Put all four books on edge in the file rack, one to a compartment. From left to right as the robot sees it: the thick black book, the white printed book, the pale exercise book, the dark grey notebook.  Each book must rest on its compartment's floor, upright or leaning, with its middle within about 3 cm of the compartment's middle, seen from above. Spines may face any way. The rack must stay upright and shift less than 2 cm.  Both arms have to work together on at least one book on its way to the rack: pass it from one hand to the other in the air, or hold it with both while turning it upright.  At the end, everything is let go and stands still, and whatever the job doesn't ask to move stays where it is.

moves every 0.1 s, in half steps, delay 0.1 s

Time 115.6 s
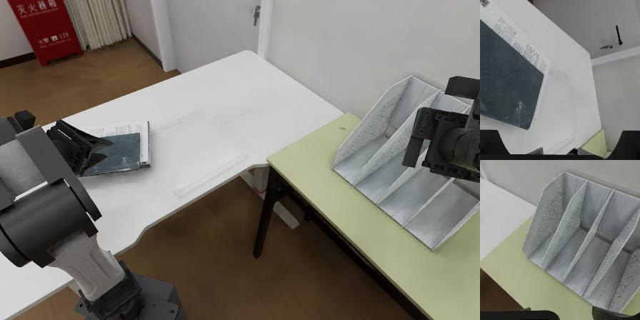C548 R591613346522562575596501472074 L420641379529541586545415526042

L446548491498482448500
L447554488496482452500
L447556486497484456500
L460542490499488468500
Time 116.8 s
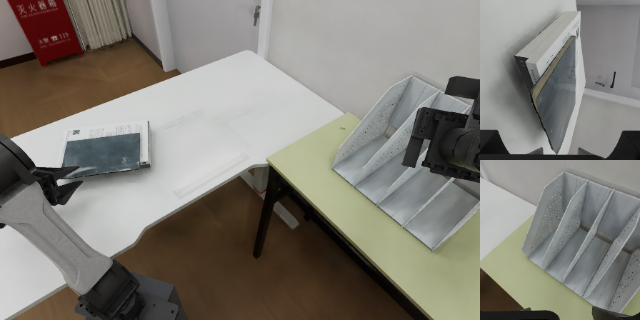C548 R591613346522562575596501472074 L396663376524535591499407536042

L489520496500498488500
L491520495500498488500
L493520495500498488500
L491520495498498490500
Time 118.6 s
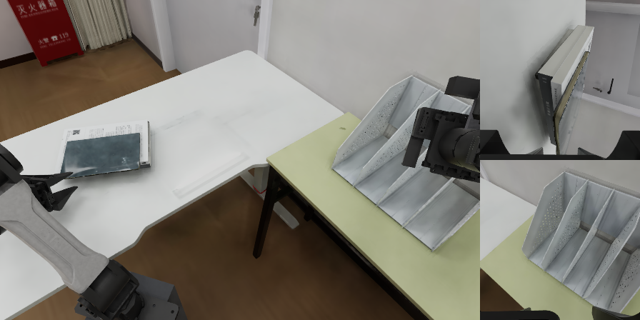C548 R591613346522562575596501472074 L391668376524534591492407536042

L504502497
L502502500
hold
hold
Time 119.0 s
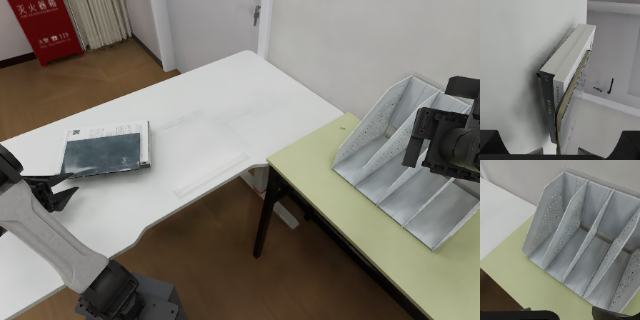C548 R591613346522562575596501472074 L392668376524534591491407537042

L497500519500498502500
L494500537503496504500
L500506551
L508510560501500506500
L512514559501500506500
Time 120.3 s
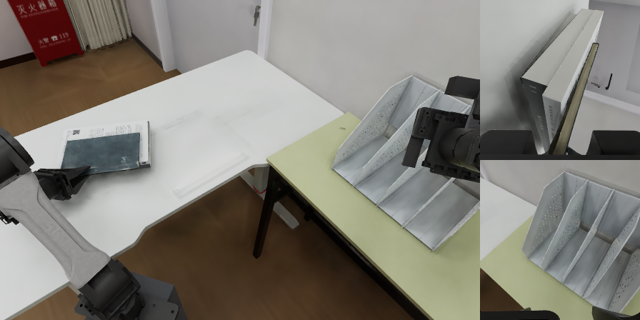C548 R591613346522562575596501472074 L397671388529530591489407535014

L488510512495494509487
L493512509492494503490
L499516504488494498490
L502494502487494494490
L502472500486496490490
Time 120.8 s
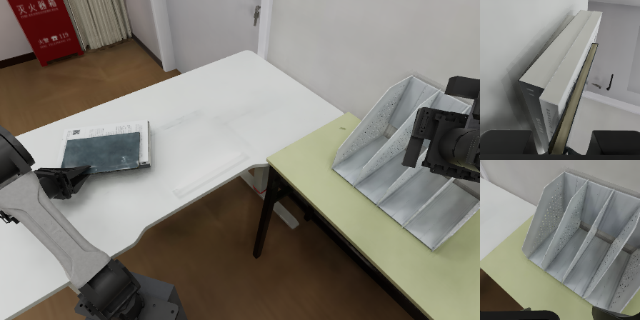C548 R591613346522562575596501472074 L397671388528531591490407535014

R484496511508506511477 L500442502489496494490
R469492521516512522477 L499418504493496495490
R465490524516514524489 L497418505500498498490
R458498519519516529510 L511412506507502503488
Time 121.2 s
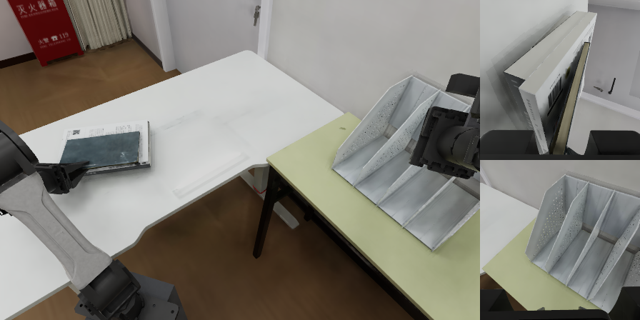C548 R589612348520560577595506470047 L397665389526535590489409539011

R456508513518518534500 L528410508511506504490
R459516509515518532500 L537412506513508504491
R459516509515518532500 L565426500513512504493
R461516510517518532500 L586440492512516500493
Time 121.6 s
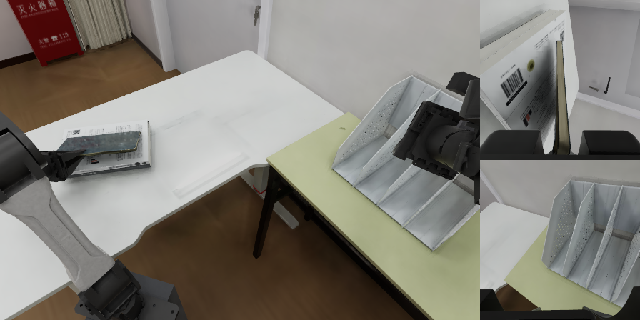C548 R582612350517556581591522466050 L399656391524535591493408537007

R461516510518518534500 L596446491514518498493
R461512512518518534500 L596442493518520501493
R462510514518520536500 L591436498523518504493
R462510514520520535500 L589432498525518504493
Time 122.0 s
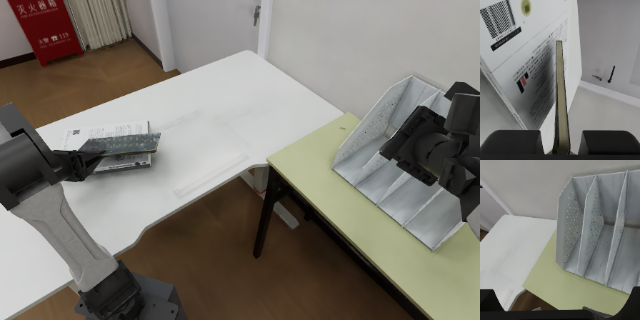C548 R575613351514551585584539462050 L414655389531536588492409540007

R475510508514516526500 L559436501523514506493
R477510508514516526500 L559438501523514504493
R475508510515516528500 L565440500523514504493
R465512510515518530500 L584440495523516504493
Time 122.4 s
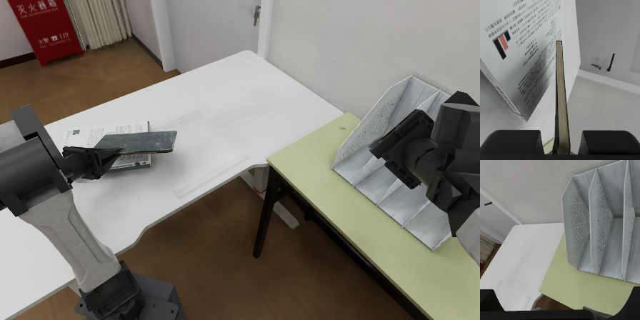C548 R570614352513546588576553461050 L425652389535533587493408538007

R475512508510514525500 L568444495523516504493
R477510508512516524500 L564442498523516504493
R477510510514518526500 L567442499523514504493
R469514507517518530500 L582442495523516502493
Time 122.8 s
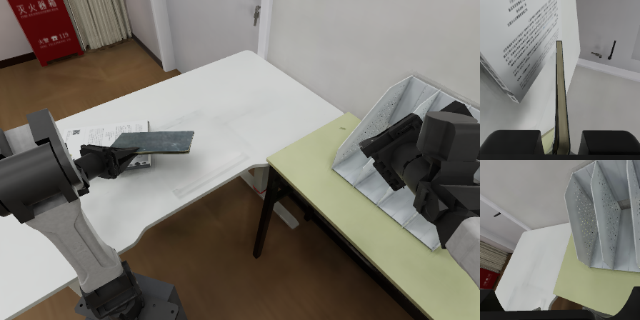C548 R565614353513542590567564461050 L436650388540532586495407537007

R479512505512514524500 L568444495523516502493
R481508507514516526500 L566444495522514500493
R479506509517516528500 L568444497523514502493
R469508507517516532500 L582442495523514502493
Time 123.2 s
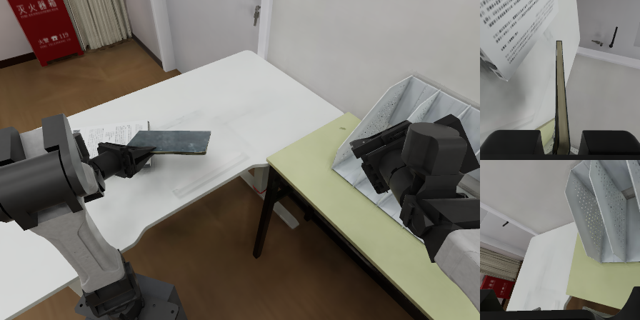C548 R560616354513537592557574463050 L448649387545531584497407536007

R479510505512514524500 L566444495523516502493
R481508507512516524500 L562446494522514500493
R479506507516516526500 L566446495524512500493
R471512507517516530500 L582444493524514500493
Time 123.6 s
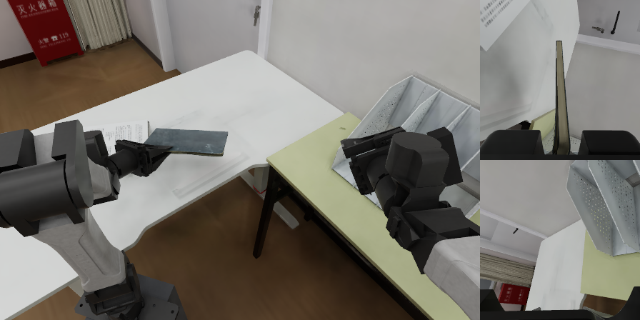C548 R555616355513532594546582466050 L459647387549530582499406534007

R480514503512514524500 L570444493524516498493
R483508505512516526500 L564440496524514498493
R481508507515516528500 L566440495524512498493
R473514506515516532500 L582440493526516498493
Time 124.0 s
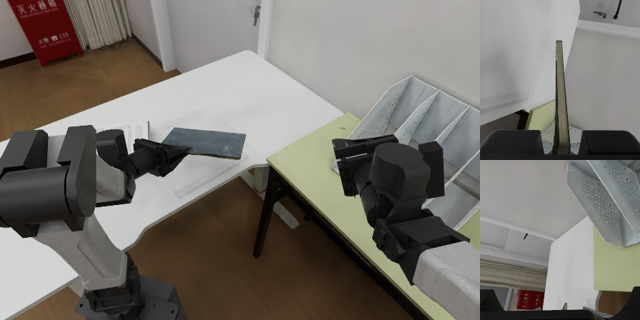C548 R550616356514526596534589471050 L471646386554529579502406533007

R481522507510514525500 L569442491524516496493
R483522507510516525500 L564442492524514496493
R481518507513516528500 L568440493523514494493
R472520504513516530500 L582438493525516494493
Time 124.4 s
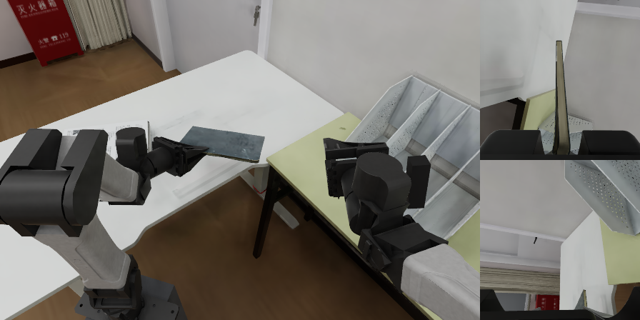C548 R544616356515521597521595476050 L483645384559528576504405532007

R483522505510514525500 L570436493525516494493
R482524503510514527500 L566434495525516492493
R480528503511516529500 L569434499525516492493
R472534501511514529500 L577430502525518492493
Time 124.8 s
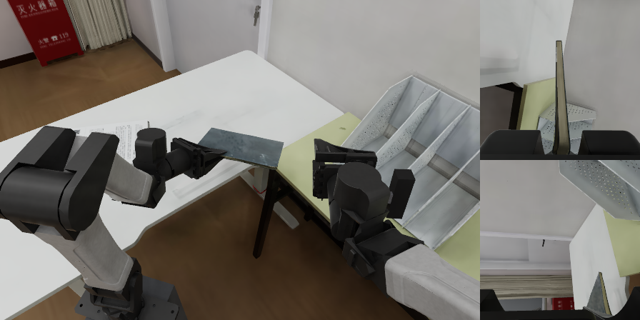C548 R539618357516517597508598481050 L494644381564528572507405530007

R478534500508512527500 L575428500527518490493
R486532498505510519500 L561430500525516490493
R488528498503508516500 L547434503523514490493
R486532498500506510500 L543436501522514488493
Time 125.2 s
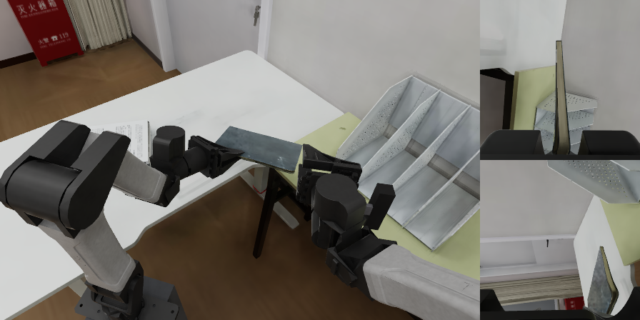C548 R534621357517515597497599485050 L505643380569526568510404527007

R487538496497504507500 L539438502520514489493
R491540495494504503500 L534440499520514489493
R493538495 L530438499520512489493
R493536495494502501500 L531438501520512489493
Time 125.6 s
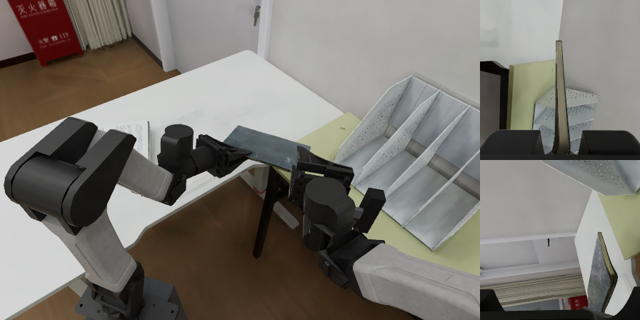C548 R531623357517515597493599486050 L509642379571526565511404526007

R493538495 L531438501520512489493
R493538495 L531440501520512489493
R495536495 L526440500518512489493
R499534494 L520442501518510489493
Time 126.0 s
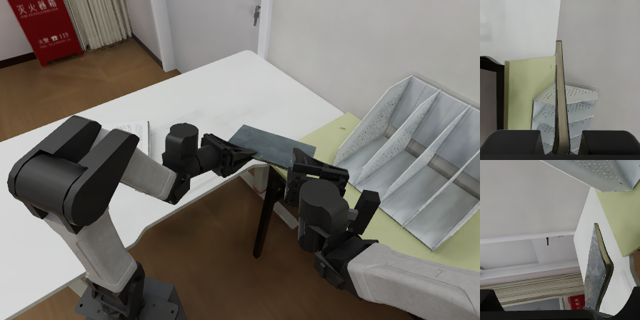C548 R529625357517516597493599485050 L512641379573525564511404525007

R503530493 L514442502518510487493
R505528495 L512444502518508489493
R505528495 L512444502518508489493
R503530495494502499500 L512442502518508489493
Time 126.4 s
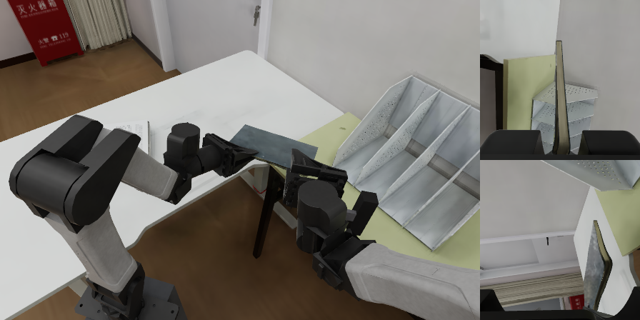C548 R528625357517516597492599486050 L513641379573525564511404525007

R503526495 L512446500518508489493
R501516496 L510452498515508490493
R502506498 L505466495511506492493
L503480495505504495493
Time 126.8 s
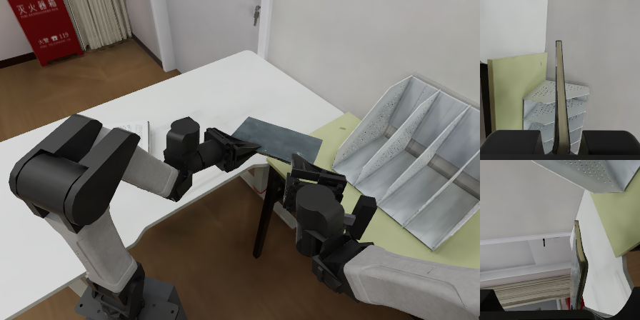C548 R529628357518518597492598483050 L514636380575518563508402519007

L499488496
L498494498
hold
L498504502
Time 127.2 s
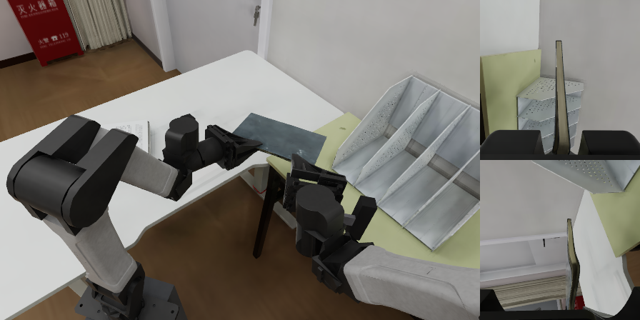C548 R529628357518518597492598484050 L515633379577515562506402516007

L498506502
L498506502
L498506502
L498506502
L498506502
L498506502
L498506502
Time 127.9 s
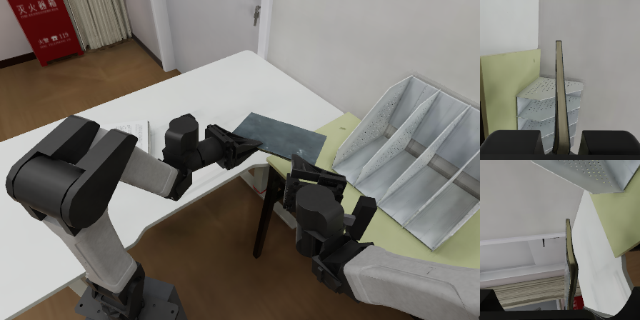C548 R529629357518518597492598483050 L515633379577515562506402516007

L498506502
L498506502
L498506500
L500506500
L500506500
R492502513503492504500 L500504500
R484504529503486506500 L500506500
R487516545501486504500 L500506500
R495520556498490502500 L500504500
